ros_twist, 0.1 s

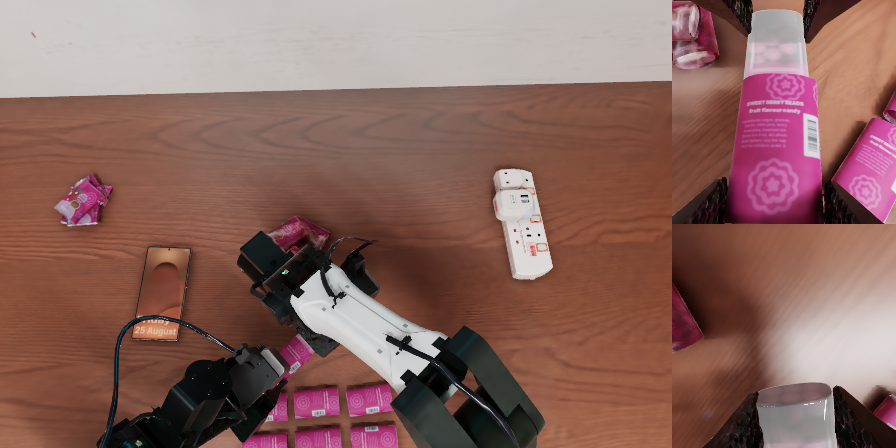R 271 -34 73, 7 -11 -99, -77 -63 1, 35. L 200 46 71, 48 -58 -66, -77 -64 0, 42. Camera 53 -43 920, 42 -2 -91, -3 -100 0

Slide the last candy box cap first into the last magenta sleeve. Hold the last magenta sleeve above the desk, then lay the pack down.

right_twist: {linear: {x: -0.044, y: 0.054, z: -0.003}, angular: {x: 0.00, y: 0.06, z: -0.18}}
right_gripper: {position: 0.030}
left_twist: {linear: {x: 0.000, y: 0.000, z: 0.000}, angular: {x: 0.00, y: 0.00, z: 0.00}}
left_gripper: {position: 0.036}
